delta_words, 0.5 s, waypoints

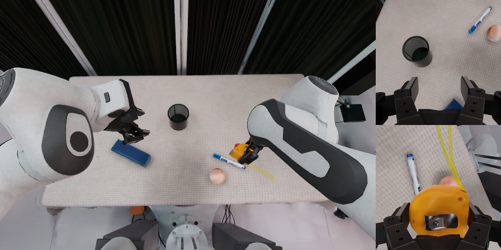R 212 670 156, -27 93 -24, -47 -34 -81, 65. L -119 543 213, 43 88 20, 31 6 -95, 53. Camera 847, 2 93 36, 100 -3 0

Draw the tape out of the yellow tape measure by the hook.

R left 68 up 6 away 47 tipnear 11 cw 12 tipleft 6 close 40 L right 34 down 15 away 22 tipaway 2 ccw 7 tipright 10 close 12
